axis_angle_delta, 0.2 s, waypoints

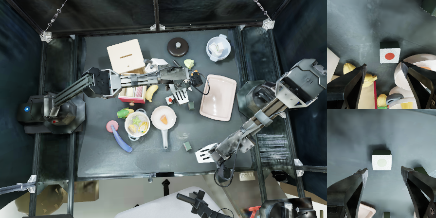R -223 -200 61, 0 0 -100, -20 98 1, 50. L 46 -46 55, -4 20 -98, -95 -31 -2, 55. Camera -235 -3 981, 23 -1 -97, -6 -100 -1

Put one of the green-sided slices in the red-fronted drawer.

right rotation: -0.73 0.10 -0.68 0.1; gripper: 5.1
left position: -0.2 -0.4 0.8; rotation: -0.94 0.26 -0.22 1.6; gripper: 5.4
